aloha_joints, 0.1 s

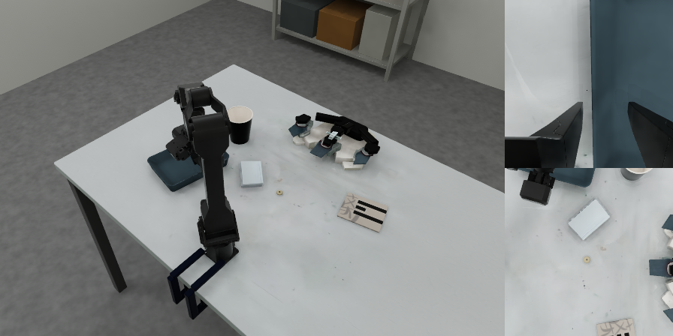R joints 57 93 61 -58 0 -111, 149 233 54, 0 1 -100, 20 98 1, 36. Camera -400 -459 878, 54 48 -69, 67 -74 0
[1.003, 1.620, 1.072, -1.012, -0.005, -1.937, 0.42]

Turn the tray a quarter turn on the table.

[1.004, 1.643, 1.011, -0.927, -0.004, -1.942, 0.42]
